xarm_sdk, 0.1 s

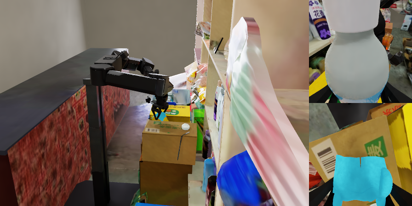R 331 -90 259, -10 3 -99, 40 92 -1, 66. L 319 65 389, 39 -89 -24, -91 -41 1, 61. Camera 488 -1763 964, -10 93 -34, 99 11 0
right.set_servo_cartesian([331.4, -89.5, 259.4, -179.4, -5.9, 156.5])
right.set_gripper_position(563)
left.set_servo_cartesian([318.7, 64.8, 389.2, 177.9, -75.9, -64.0])
left.set_gripper_position(515)

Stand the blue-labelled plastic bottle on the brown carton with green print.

right.set_servo_cartesian([354.3, -56.4, 273.9, -179.9, -4.7, 156.8])
right.set_gripper_position(504)
left.set_servo_cartesian([314.2, 104.5, 391.7, 179.5, -74.9, -64.0])
left.set_gripper_position(412)
